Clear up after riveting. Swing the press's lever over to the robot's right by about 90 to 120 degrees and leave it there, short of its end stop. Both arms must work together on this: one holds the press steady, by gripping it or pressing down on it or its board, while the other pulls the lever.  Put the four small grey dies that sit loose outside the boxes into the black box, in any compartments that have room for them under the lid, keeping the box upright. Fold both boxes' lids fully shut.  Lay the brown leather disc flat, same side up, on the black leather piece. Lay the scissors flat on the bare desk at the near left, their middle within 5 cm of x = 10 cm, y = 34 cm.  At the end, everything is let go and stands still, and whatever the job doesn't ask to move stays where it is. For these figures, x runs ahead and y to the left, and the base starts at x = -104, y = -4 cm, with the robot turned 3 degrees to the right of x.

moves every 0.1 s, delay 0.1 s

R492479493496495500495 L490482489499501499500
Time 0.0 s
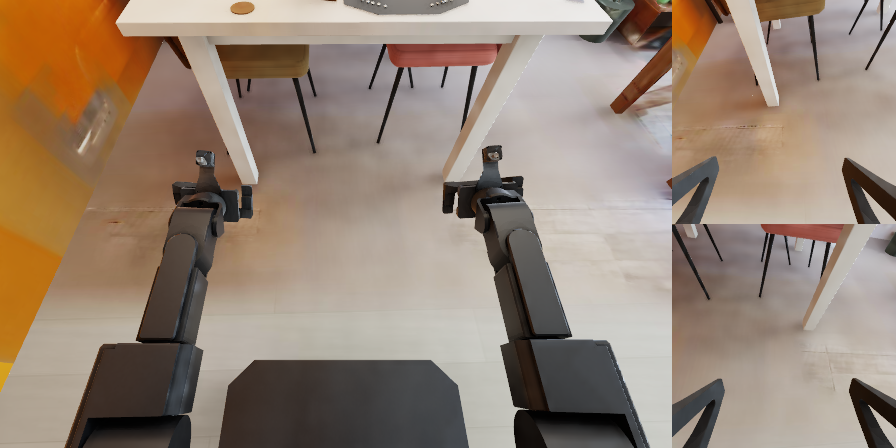C560 R574630350510554584599484498099e579606232 L439632350492555583599512501099e431606232

R482455487493489501495 L479463479498502499500
R481431488497486500491 L467446474501502500494
R482431487497486499494 L464445473502502501494
R478433487497486500491 L469446473502503501490
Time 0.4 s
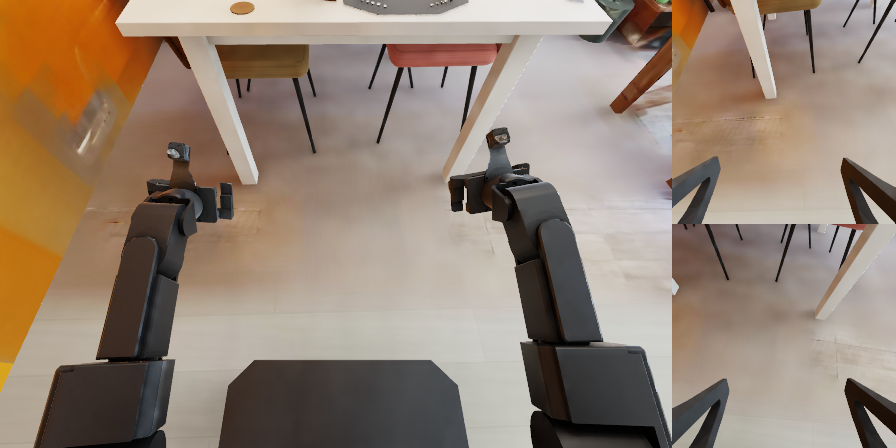C560 R569618343499567575598486514091e584604233 L432621342497560580600508498095e425604227

R478430489497486500494 L473448472501503500493
R479430489498486500491 L471447472501503501492
R480433488498487499494 L471447472501503501500
R479436486496486499491 L470448472501502502493
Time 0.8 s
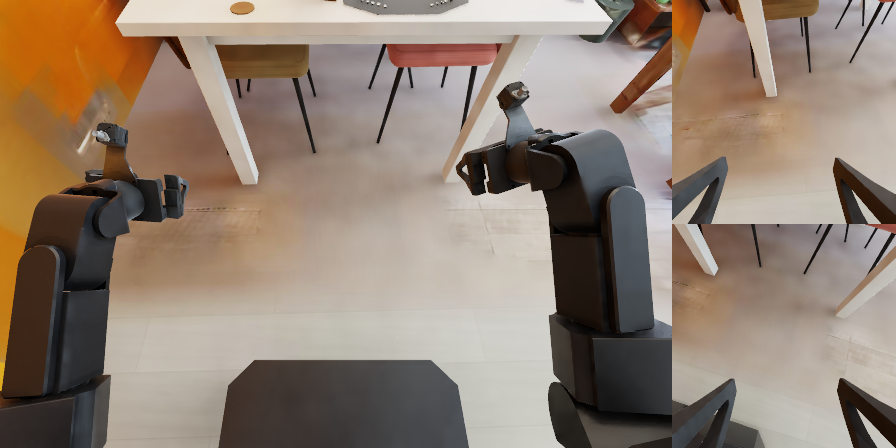C560 R562595336485575564594491533079e593598242 L422603331503562578600504493084e413599220

R477435486496485500494e591422552 L472449472500503501500
R487438484497485493491 L473449472500503501493
R486441481496484493494 L470449473500502502500
R474444479494483498491e536408544 L473450473500503502493
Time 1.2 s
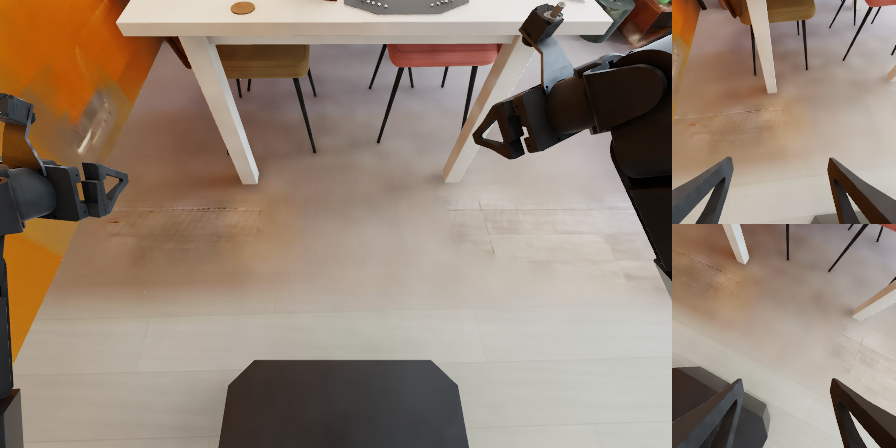C560 R555572331473581552587498549067e619571259 L412585321508565576599501489075e401591215

R479445480495485496494e525410536 L472451472500502502500e457457478
R493465490499492496500 L476458475500502502493e459454475
R497488497502496498500 L479466478499502505500
R497507495e505487499 L485471483500502501500
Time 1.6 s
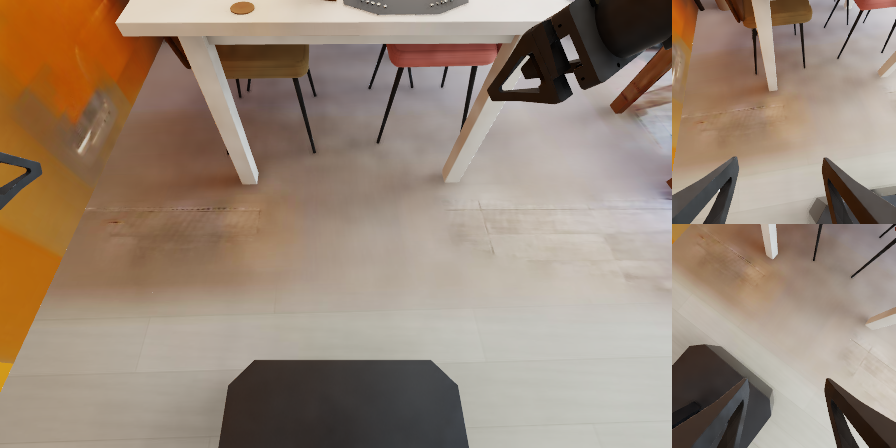C560 R548553326466584543579500562060e628543271 L402568310511566574599500486066e387577207

R497504496e506480500 L490480489e481469484
R502499497 L489483491e478462482
R499496498 L493486487496502503500
R496499496e503483502 L494483490
